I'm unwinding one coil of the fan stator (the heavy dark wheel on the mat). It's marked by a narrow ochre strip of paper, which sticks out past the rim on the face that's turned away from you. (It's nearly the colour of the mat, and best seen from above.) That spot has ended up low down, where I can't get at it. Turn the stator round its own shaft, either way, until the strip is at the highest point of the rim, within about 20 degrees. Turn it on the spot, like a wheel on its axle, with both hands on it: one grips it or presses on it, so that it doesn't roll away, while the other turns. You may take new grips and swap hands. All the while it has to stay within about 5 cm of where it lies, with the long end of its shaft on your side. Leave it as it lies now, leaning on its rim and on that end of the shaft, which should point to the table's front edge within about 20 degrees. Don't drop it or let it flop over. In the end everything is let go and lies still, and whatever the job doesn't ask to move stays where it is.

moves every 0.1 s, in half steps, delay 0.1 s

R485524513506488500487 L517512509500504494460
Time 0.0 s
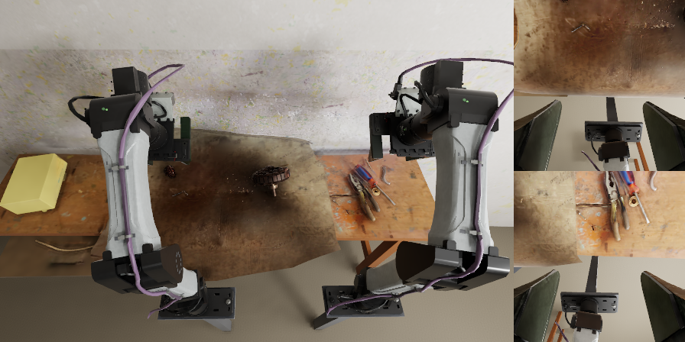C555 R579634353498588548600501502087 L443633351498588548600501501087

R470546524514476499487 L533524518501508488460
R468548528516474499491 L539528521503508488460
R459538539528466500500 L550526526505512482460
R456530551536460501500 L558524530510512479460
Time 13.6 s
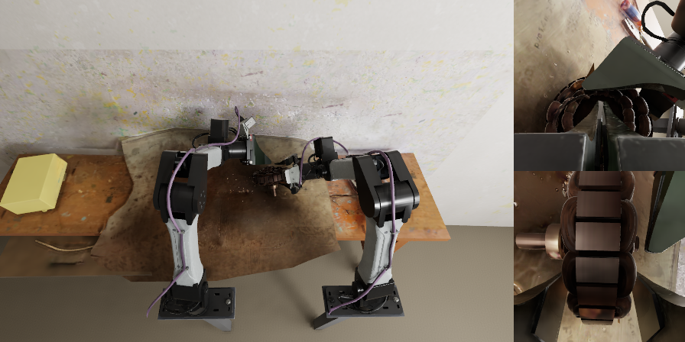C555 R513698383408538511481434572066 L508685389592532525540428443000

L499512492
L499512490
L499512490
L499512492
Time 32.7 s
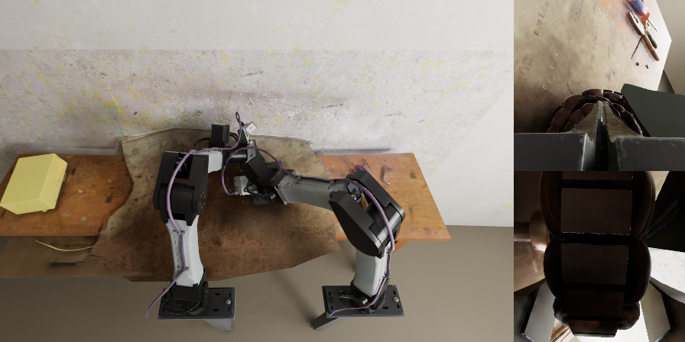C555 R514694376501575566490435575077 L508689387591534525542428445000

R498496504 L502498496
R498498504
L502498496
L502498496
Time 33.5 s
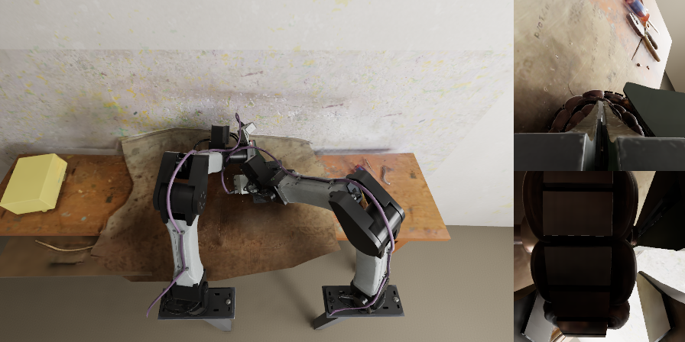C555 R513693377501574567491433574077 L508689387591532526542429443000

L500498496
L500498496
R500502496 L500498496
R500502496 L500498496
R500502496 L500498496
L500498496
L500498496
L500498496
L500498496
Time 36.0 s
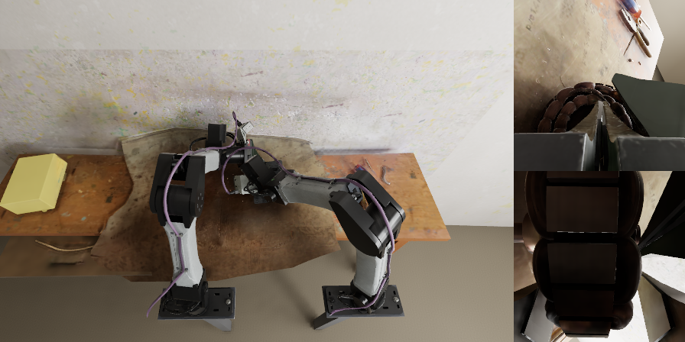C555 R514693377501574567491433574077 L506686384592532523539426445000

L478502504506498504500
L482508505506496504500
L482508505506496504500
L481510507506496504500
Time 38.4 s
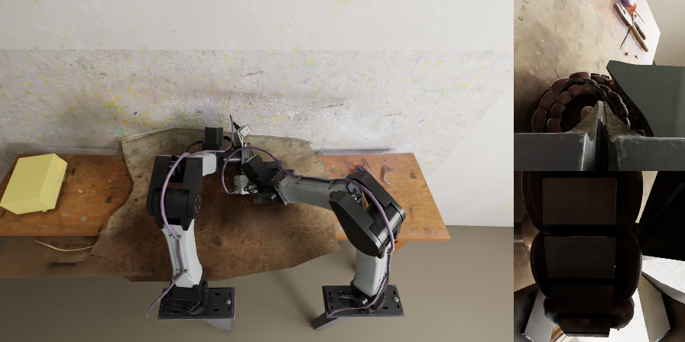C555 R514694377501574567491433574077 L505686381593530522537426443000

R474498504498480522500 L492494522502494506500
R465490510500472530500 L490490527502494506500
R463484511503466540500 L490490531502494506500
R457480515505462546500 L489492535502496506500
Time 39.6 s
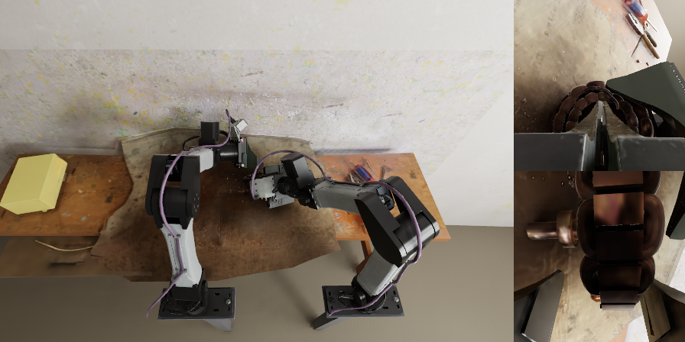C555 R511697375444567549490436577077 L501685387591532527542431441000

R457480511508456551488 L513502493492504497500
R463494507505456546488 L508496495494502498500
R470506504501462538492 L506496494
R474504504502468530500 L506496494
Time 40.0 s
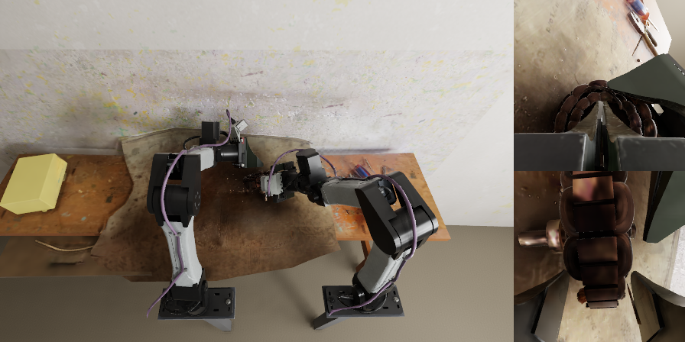C555 R509696377425553539493435575066 L501686387591533526542429443000

R476500502504474524500 L506496496
R481500507505482518500 L506496496
R489504509503488512500 L506496496
R493506514503492510500 L506496496
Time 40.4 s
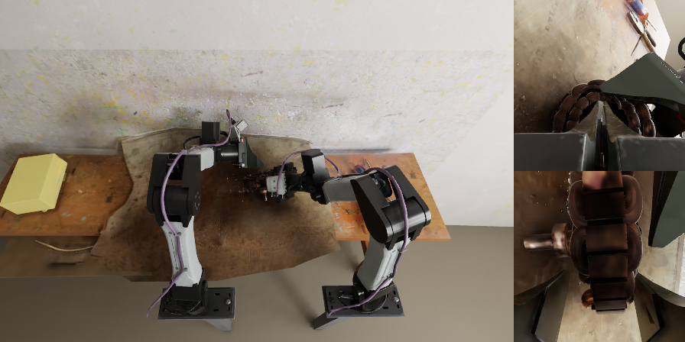C555 R508698376417547531492435576065 L501686387591533526542428445000

R493504512503494508500 L504496498
R491502511504494506500
R491500509504494506500
R491500509504494506500
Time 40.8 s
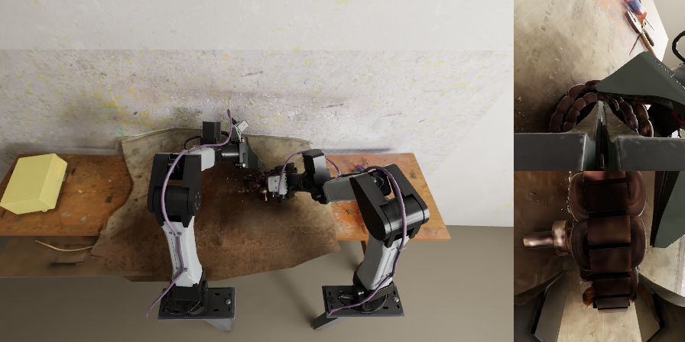C555 R508698377417546531492435576065 L502686386591533525541428445000

R491500509504494506500
R491500509504494506500
R491498509504496504500
R493496508
R494494506
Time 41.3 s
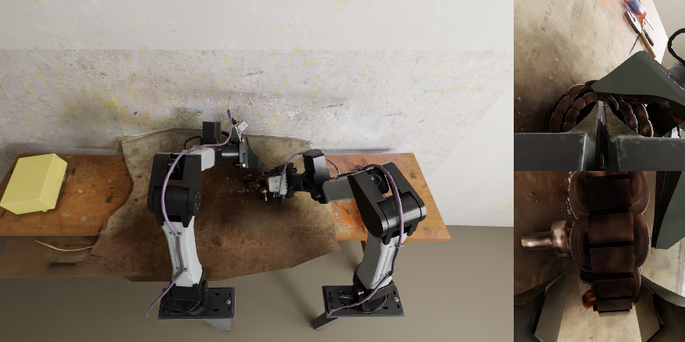C555 R508699377415544530492435575065 L502686386591533525541428445000

R496494504
R498496504
hold
hold
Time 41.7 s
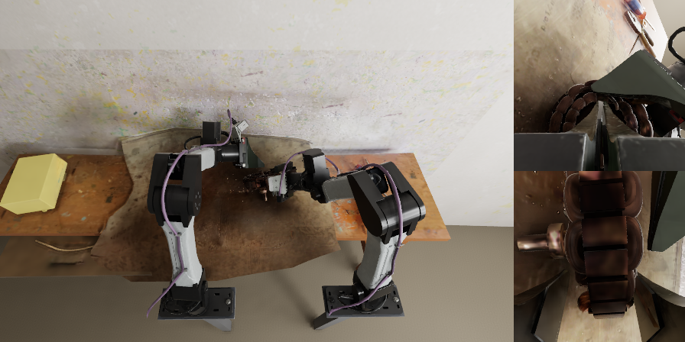C555 R507698378415543530492434575065 L502686386591533525541428445000

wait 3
L498502498
L499508492
L499512486
L499518480
L499514482
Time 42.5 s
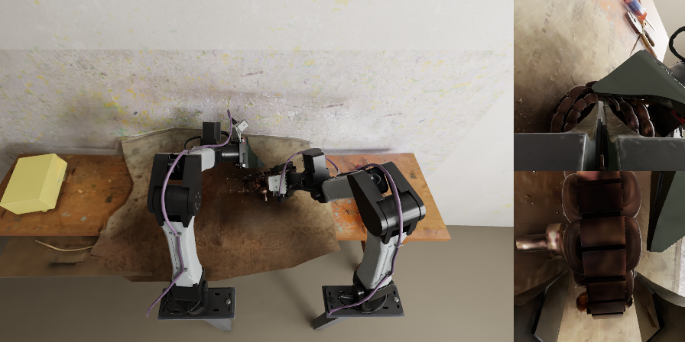C555 R507698378415543530492434575065 L502686387591532526541429443000

L501510484
L501506486
L501508482
L501508482
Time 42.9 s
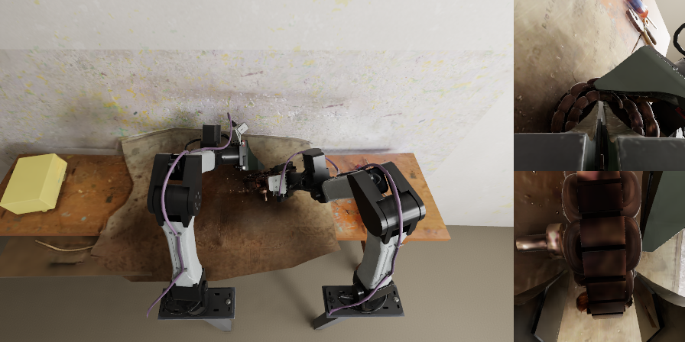C555 R507698378415543530492434575065 L502688386591532526541429443000

L501508480
L501508480
L502508478494500502500
L502508478494500502500
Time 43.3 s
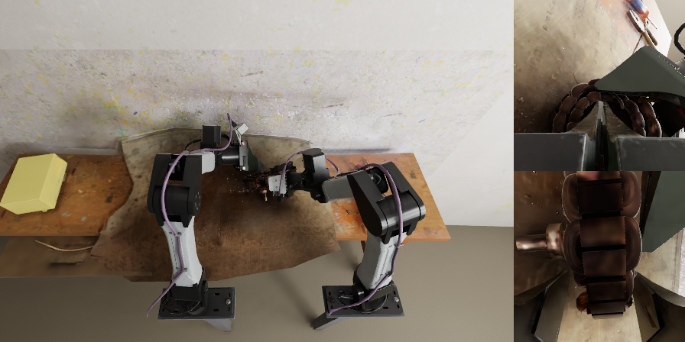C555 R507698378415543530492434575065 L502688386591531526541430442000

L502508478492500501500
L502510478492500501500
L501510480490500501500
L501512482490500501500
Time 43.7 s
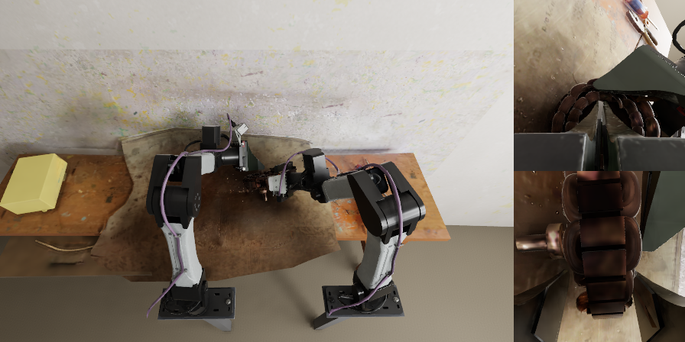C555 R507698378415543530492434575065 L502687386591531527541431440000

L503512484490502501500
L503512486490502501500
L501512486490500501500
L501512486490500501500
L501512486490500501500
R494500500500490500500 L501510488490502501500
R486500501500482500500 L501510488490502501500
R486500497498482502465 L501510488490502501500
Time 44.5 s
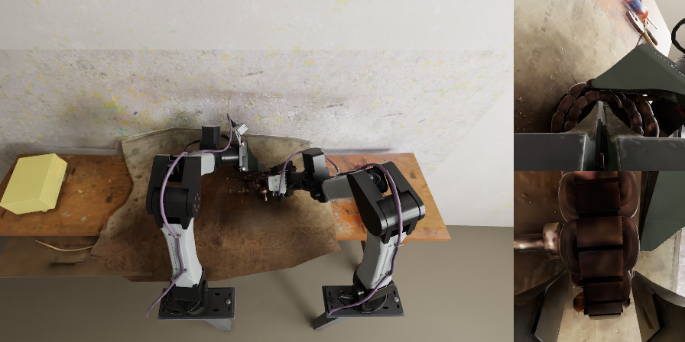C555 R507698379415543530491432573065 L502687385591531527541431440000

R493506485494486502465 L501510488490500501500
R499504484494490502478 L501508490490500501500
R499498490498492502485 L501508490490502501500
R499498490498492502485 L501508492490502501500
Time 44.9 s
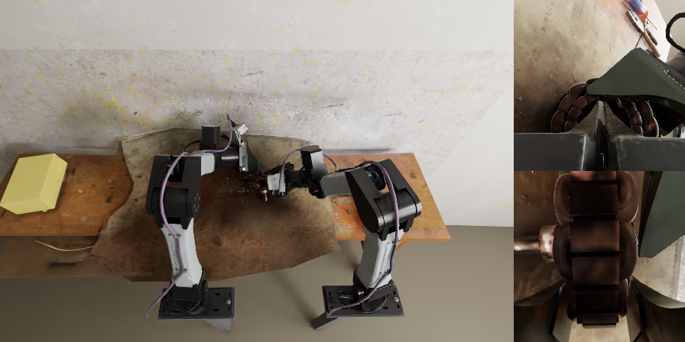C555 R506698380414544526488433574046 L502687385591531527541431441000

R499498490498494504485 L501506492490502499500
R510502499498504498490 L500506494492502499500
R520504507501514492490 L500506496492500499500
R531504510501526482490 L500506496492500499500
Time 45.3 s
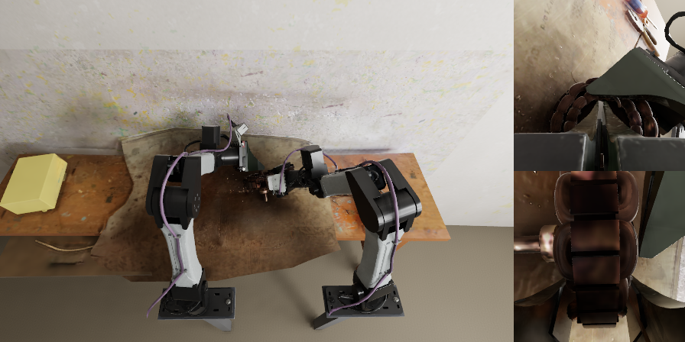C555 R506698379414544525487433573046 L502687385591531527541431441000

R543506515502540472490 L500504498492502499500
R551502514505550462490 L500504498492502499500
R561500516507558456490 L500504498494500500500
R567496517509564455490 L500504500
R573492517509568455490 L498504502
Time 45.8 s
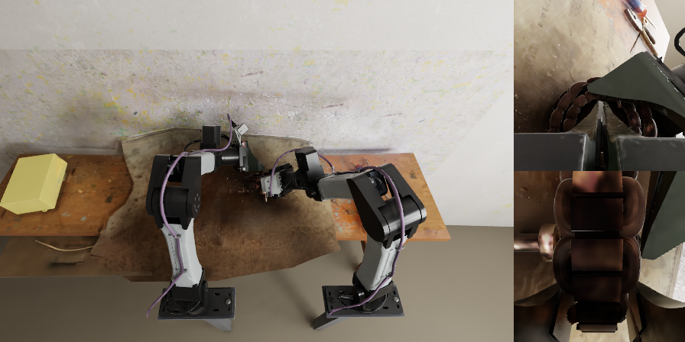C555 R506698379423554535486433573046 L502687384591532526541429442000

R577488518511572453490 L498504504
R583486518514574451490 L498502506
R581486516514574451490 L498502506
R579484512514572449490 L498502506
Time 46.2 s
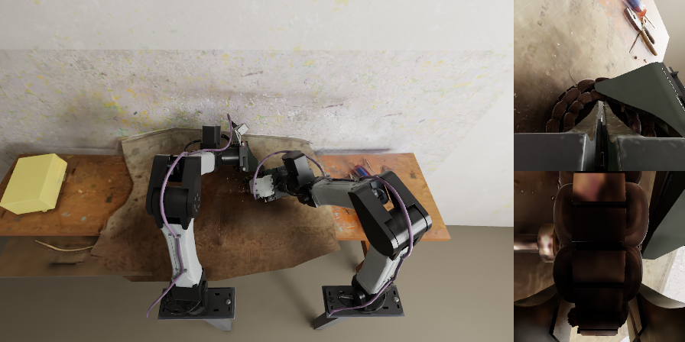C555 R508698378442564550488433573046 L502687384591532526541429443000

R578482510514570447490 L498502506
R576480505514568449490 L498502506
R570478505516564451490 L498502506
R564476505515562453490 L498504506
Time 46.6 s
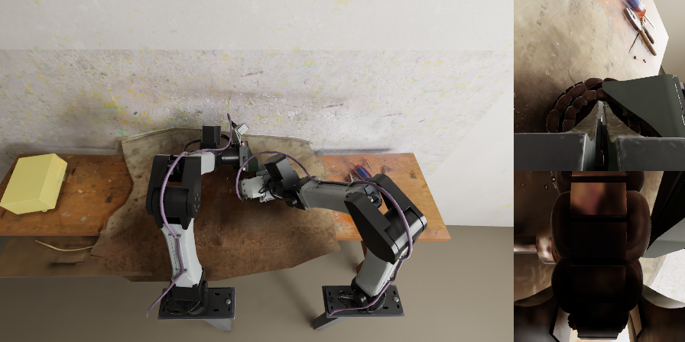C555 R509696377465572560488433573046 L502687384591532526541428443000

R556476508517554459490 L498504506
R547476509517550465490 L498502506
R541478511516540475490 L498502506
R535478515515534483490 L498504506
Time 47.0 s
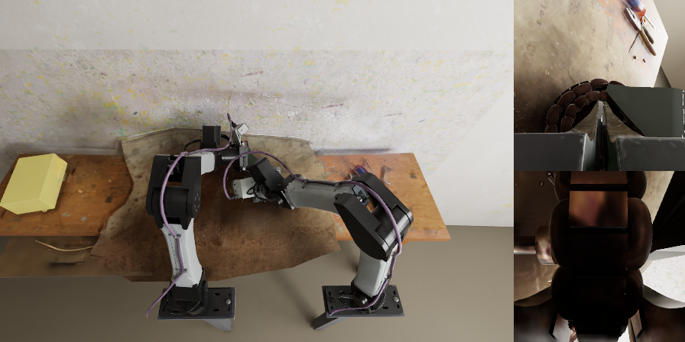C555 R509695376484574565487433573046 L502687384591532525541428444000

R537480515515528487490 L500504506
R537480515515526489490 L498502504
R525484508508518499490
R512488499502510504490
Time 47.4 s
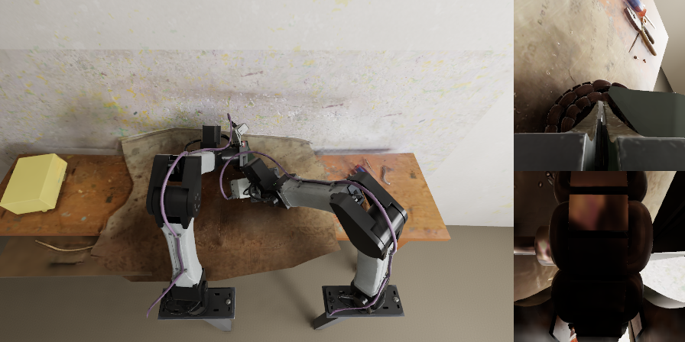C555 R508695376488574566487433573046 L502687384591532525541428444000

R506490494499508508490
R501492490497504512490
R503490490497504510537
R503490490497504510537
R505488490499506508529
R510486495502508506500
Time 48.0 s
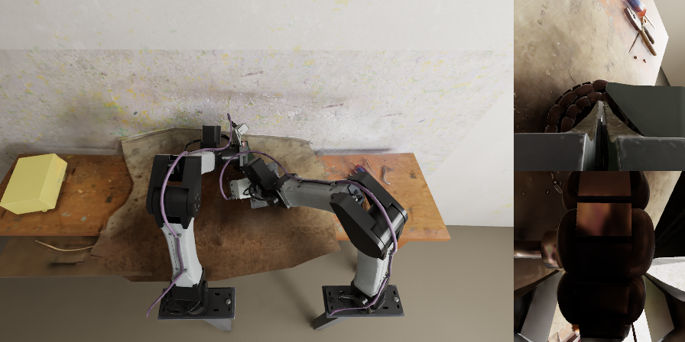C555 R507696375485576564487435575082 L502687384591532525541428444000

R512484495504510504500
R512484497504508502500
R514490497502508500500
R517490489502506498500
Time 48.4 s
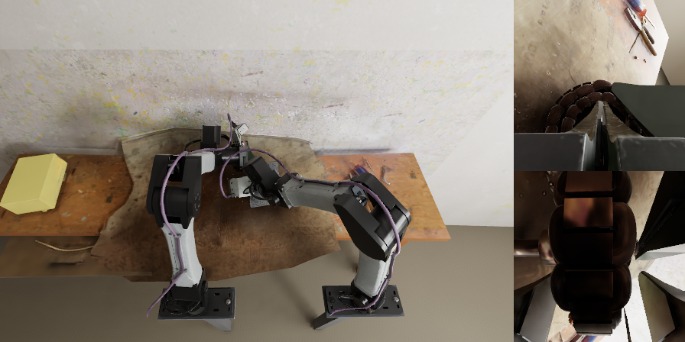C555 R507694375483575564491434574082 L502687384591532525541428444000

R519488483500504496500 L500502498
R524468468
R525450458
R532432440
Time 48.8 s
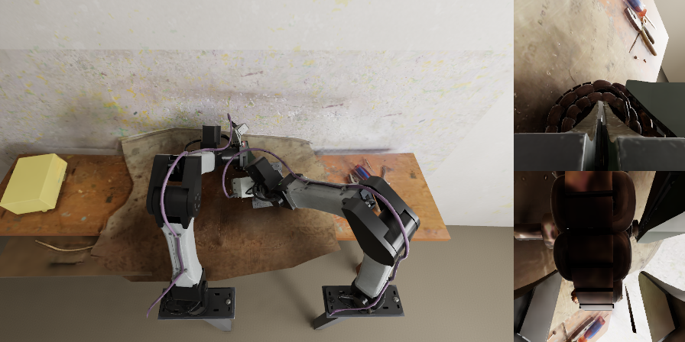C555 R510691372485575564493434575082 L502687384591532525541428444000

R535424428 L502502498
R537430427498500494500
R539440429497500492500 L500502498
R532474452495502490500 L500502498
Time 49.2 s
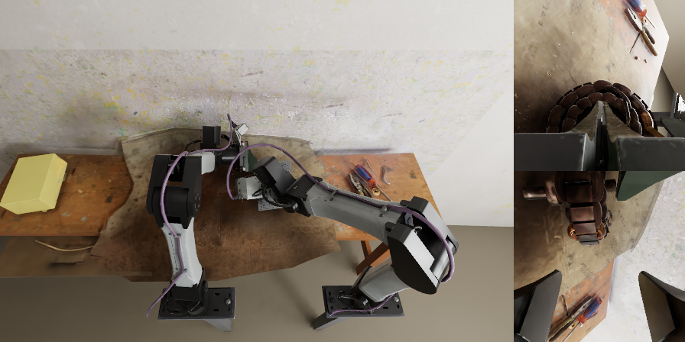C555 R514676363482572567495432573082 L502687384591532526541429443000

R520500471495502488500 L500502496
R511514487495500488500 L500502496
R504514494497500490500 L500502496
R500512496499498492500 L500502496
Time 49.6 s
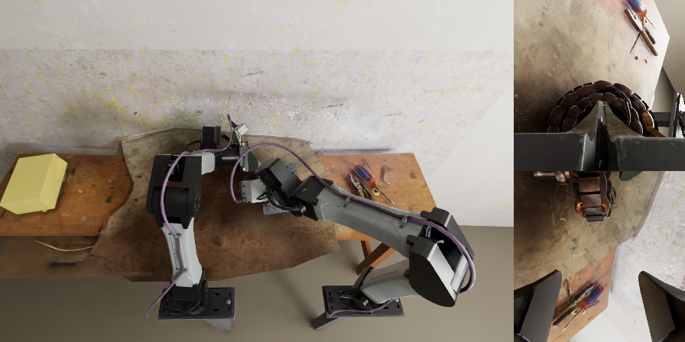C555 R518673358484574565494433574082 L502688385591532526541429443000

R496510498500498494500 L500502496
R496508500
R498510500
R500510502 L500500498
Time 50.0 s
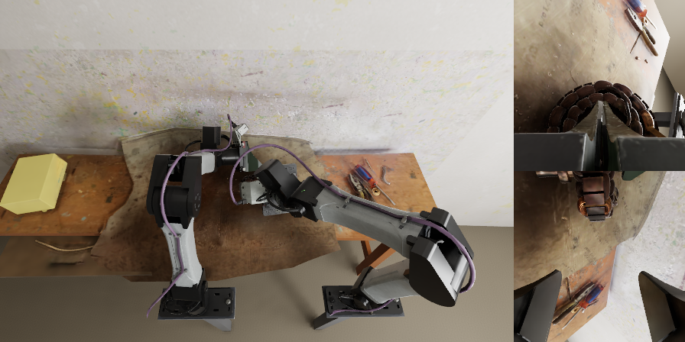C555 R518673358485574566493433574082 L502688385591532526541429443000

R500508502
hold
R496498502
R498498502
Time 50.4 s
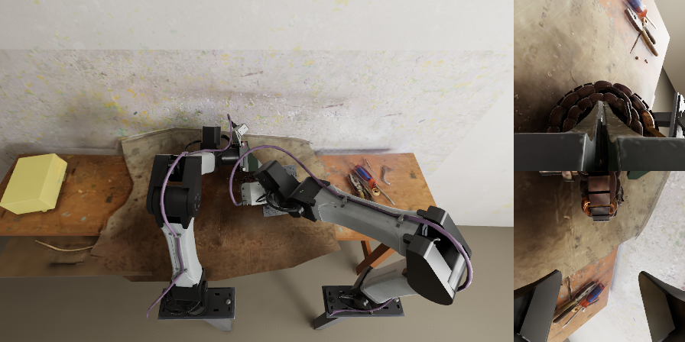C555 R518675358486575565492434575082 L502688385591532526541429443000

R498498502 L498500500
R498498502
R496498502 L498498500
R498498502
R498498502
R498498502 L500498502
hold
R498498502 L500496502
L498496502
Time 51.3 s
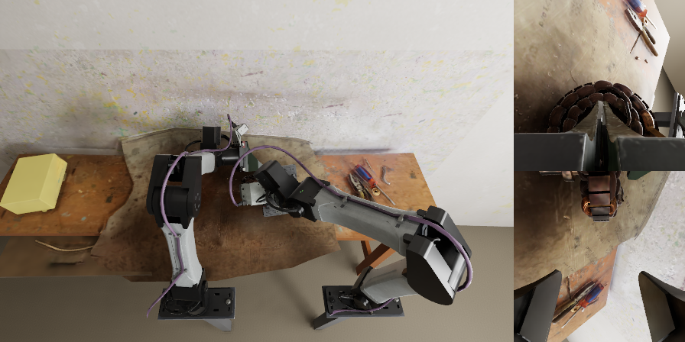C555 R518674358486575565491434574082 L502688385591532526541429443000

L500496502
L500496504
L500496504
L500496504
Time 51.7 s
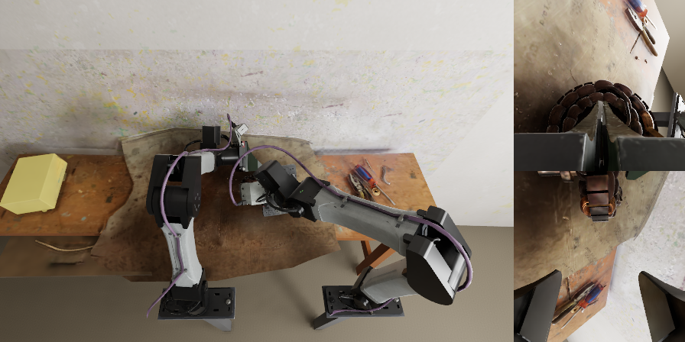C555 R518674358486574565492433574082 L502688385591532526541428444000

L502496504
L500496504
L502496506
L497486510
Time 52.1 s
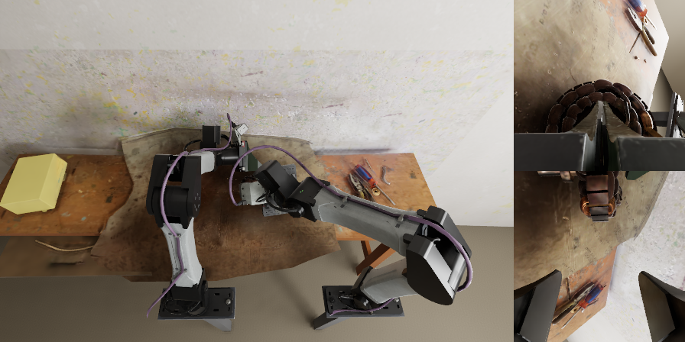C555 R518674358486574565492433574082 L502687384591533526541428445000

L493476516
L477462516
L465448516508502501500
L443434510512502499500
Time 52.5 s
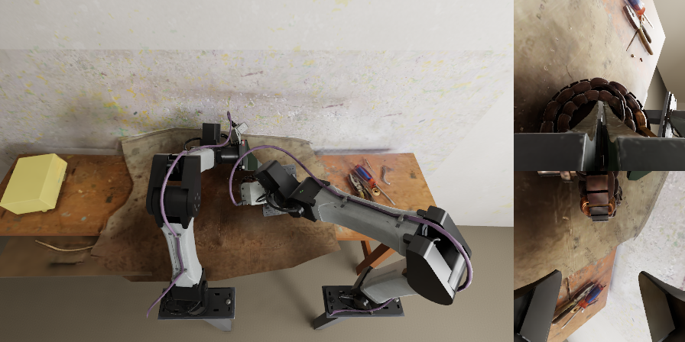C555 R518674358486574565492433574082 L501686384591534523542425449000

L429424505516502499500
L438428498518504499500
L456432495520506499500
L472436494524506500500
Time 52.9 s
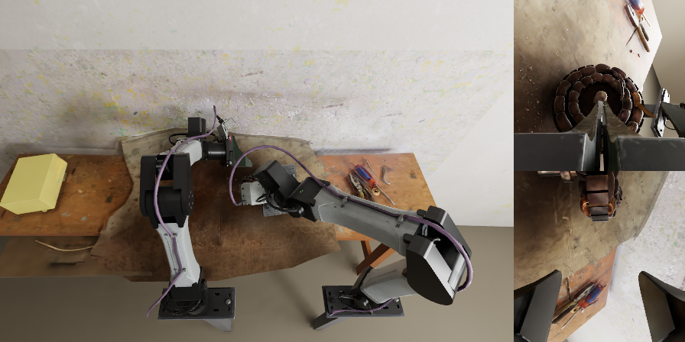C555 R518674358486574565492433574082 L492682385590536524543423452000

L480438497524506498500
L480440503526504498500
L479440507526504498500
L479440509528504500500
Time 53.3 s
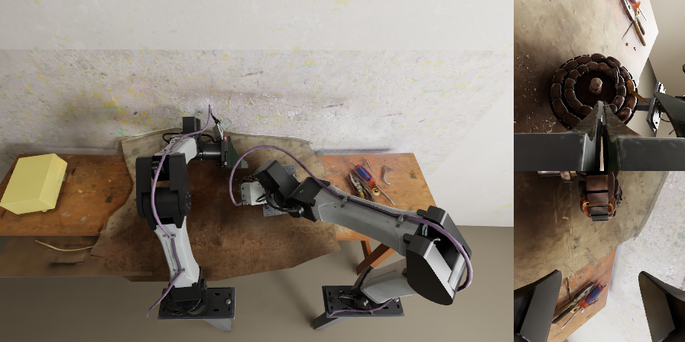C555 R518674358486574565492433574082 L489680382591536522542422453000

L481438511528504500500
L483442511528502500500
L487446511526502498500
L491450511526502498500
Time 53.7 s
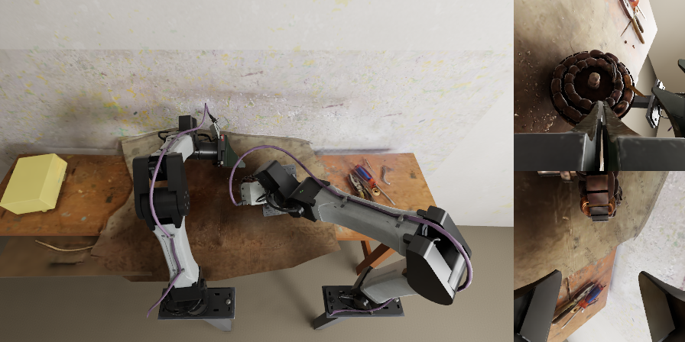C555 R518674358486574565492433574082 L486678381591536521542423452000

L495452514526502500500
L495452516526502500500
L495452518526502500500
L495452518528502500500
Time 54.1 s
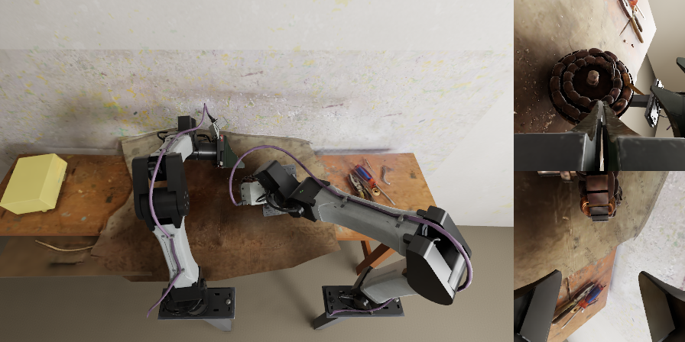C555 R518674358486574565492433574082 L486678381591535521541422452000

L495458516524500500500
L495470512518500499500
L497488510512500499500
L499502510
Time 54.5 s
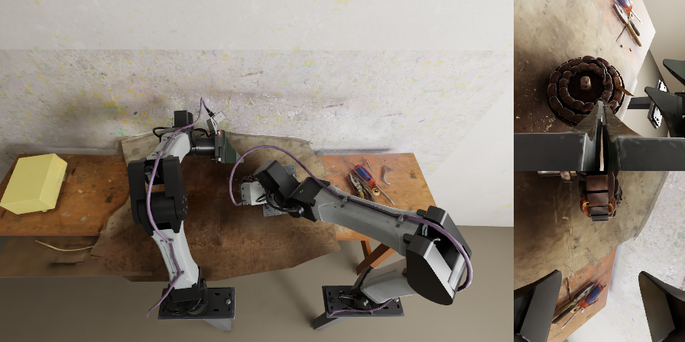C555 R518674358486574565492433574082 L485672382591533524541427445000

L499506508
L500508504
L500508500
L500510500
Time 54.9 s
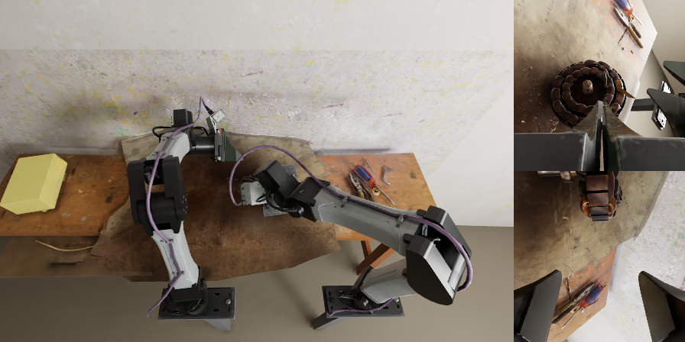C555 R518674358486574565492433574082 L485671383591532525540429442000

L500510498
L500510498
L500508496
L500508496
L500508496
L500508496
L500508496
L500508496
L500508498
L500506498
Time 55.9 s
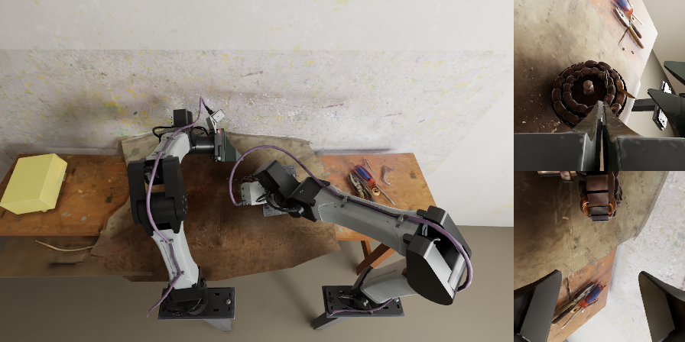C555 R518674358486574565492433574082 L485671383591532525540429442000

L500506498
L500506498
L500506498
hold
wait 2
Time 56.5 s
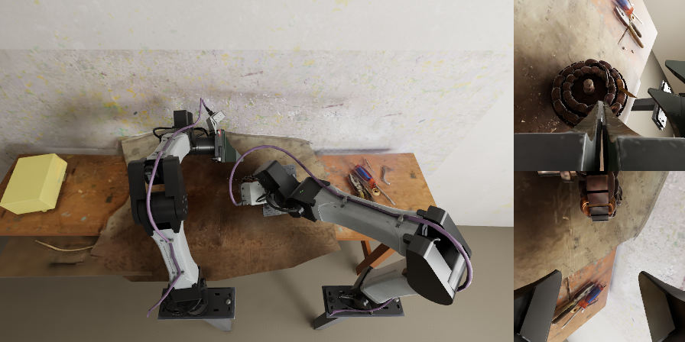C555 R518674358486574565492433574082 L485672383591532525540429443000

hold
hold
hold
hold
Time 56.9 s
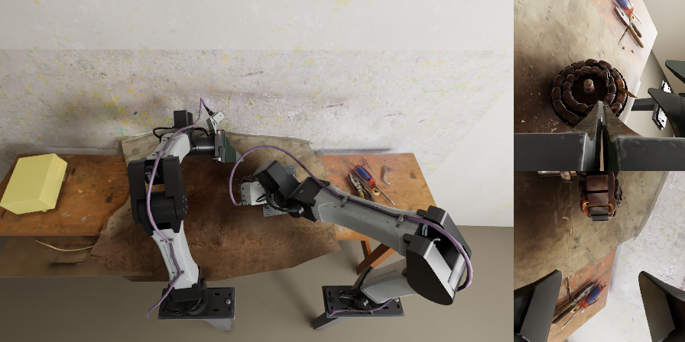C555 R518674358486574565492433574082 L485672383591532525540429443000

hold
hold
hold
hold
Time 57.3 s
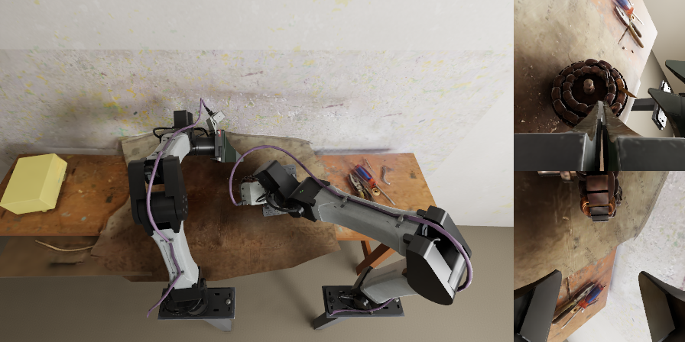C555 R518674358486574565492433574082 L485672383591532525540429443000

done
